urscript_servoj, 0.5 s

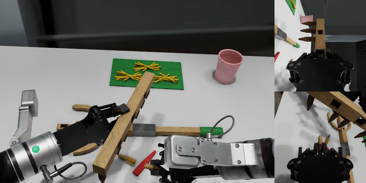R joints 65 56 -97 -111 30 11 15, 381 -37 81, 29 72 -63, 93 -5 37, 12. L joints -19 45 49 -93 -129 22 -14, 459 31 143, 53 -85 0, 1 0 100, 24. Camera 89 35 577, 71 -6 -71, -3 -100 5
servoj([1.1392, 0.9853, -1.7014, -1.9349, 0.5311, 0.1887, 0.2531]) # right
rq_move(208) # right
servoj([-0.3382, 0.7828, 0.8627, -1.6179, -2.2434, 0.3766, -0.2478]) # left
rq_move(163) # left

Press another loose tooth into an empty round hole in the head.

servoj([0.9495, 0.9982, -1.6801, -1.8606, 0.6515, -0.1581, 0.0902]) # right
rq_move(255) # right
rq_move(255) # left
